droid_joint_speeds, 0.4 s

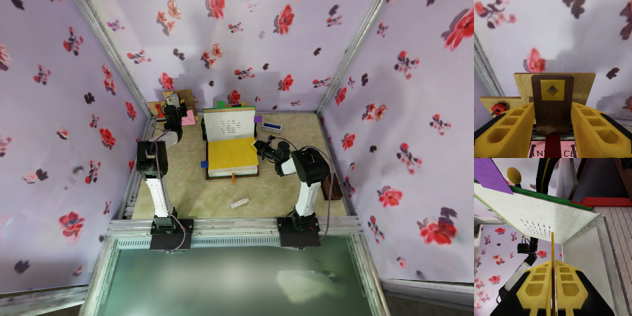R joints 13 112 37 69 -40 84, 403 -100 131, 59 80 -8, -2 -9 -100, 3. L joints -1 120 81 36 -8 -1, 618 313 235, 99 12 -6, 12 -99 0, 46. Camera -167 -2 963, 50 -1 -86, -2 -100 0

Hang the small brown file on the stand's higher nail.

[0.00, 0.00, 0.00, 0.00, 0.00, 0.00, 1.00, 0.00, 0.00, 0.00, 0.01, 0.00, 0.00, 0.99]
